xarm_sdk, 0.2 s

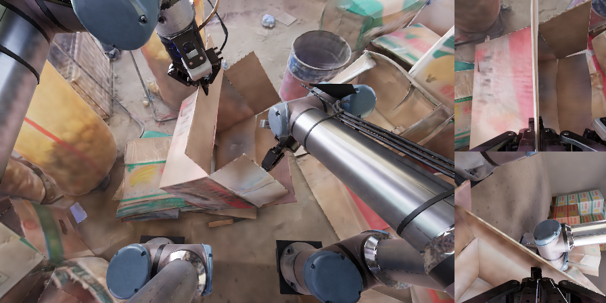R 253 -82 412, -70 61 -38, -23 31 92, 0. L 434 78 570, 0 -19 -98, -3 -98 19, 5. Camera 82 0 945, 42 3 -91, 3 -100 -1
right.set_servo_cartesian([252.9, -82.4, 411.9, 112.4, -4.3, -132.9])
right.set_gripper_position(2)
left.set_servo_cartesian([434.4, 77.6, 569.6, 169.1, -0.3, -1.8])
left.set_gripper_position(47)

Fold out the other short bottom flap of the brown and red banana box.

right.set_servo_cartesian([232.6, -88.6, 419.1, 112.4, -4.5, -133.0])
right.set_gripper_position(0)
left.set_servo_cartesian([434.4, 77.6, 569.6, 169.1, -0.4, -1.8])
left.set_gripper_position(0)
